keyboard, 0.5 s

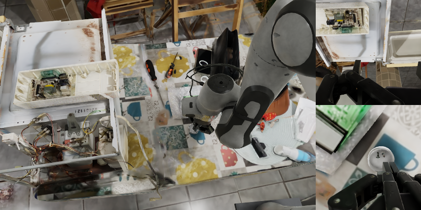R 193 858 331, -1 100 0, 66 0 -76, 6. L -416 322 251, -3 87 49, -100 2 -9, 89. Camera 904, 4 89 45, 100 -4 0

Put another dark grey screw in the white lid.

R> a1 f2 x6
